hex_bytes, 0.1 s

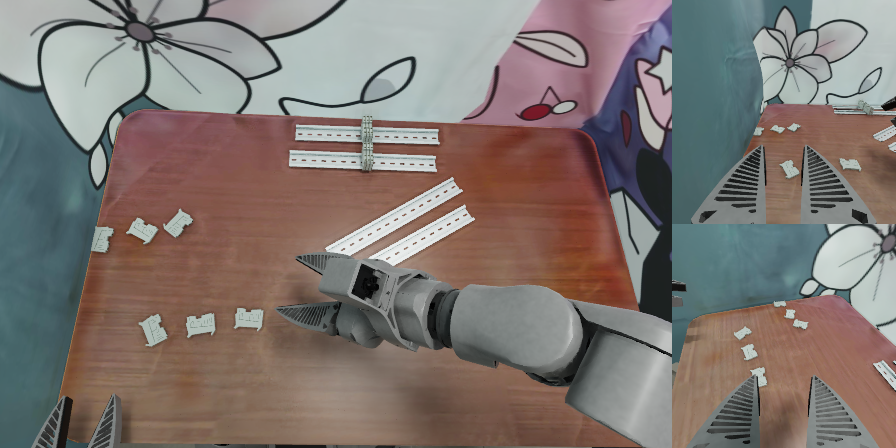R -27 580 102, -66 71 25, 33 -2 94, 68. L -280 568 -58, -3 36 93, 100 0 4, 50. Camera 724, 5 95 32, 100 -5 0

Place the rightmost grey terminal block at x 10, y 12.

7EC84A7A67C281582B66B800800800800800800929
